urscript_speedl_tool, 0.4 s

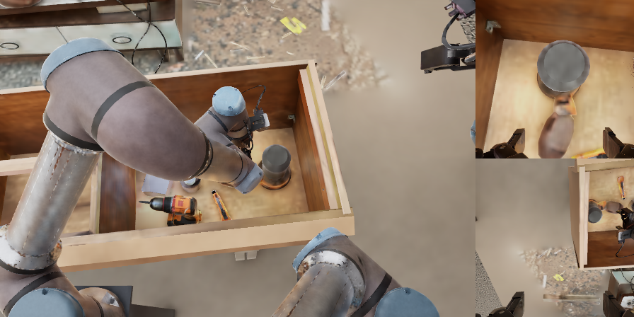R 334 483 368, 1 87 49, -100 1 -1, 88. L 7 1076 490, 14 99 1, 21 -2 -98, 87. Camera 1312, -2 92 40, 100 2 0

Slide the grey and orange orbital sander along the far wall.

speedl(in_tool([0.000, 0.000, 0.000, 0.00, 0.00, 0.00]), a=5) # right
rq_move(0) # right
speedl(in_tool([0.000, 0.003, 0.006, 0.00, -0.02, -0.01]), a=5) # left
rq_move(1) # left
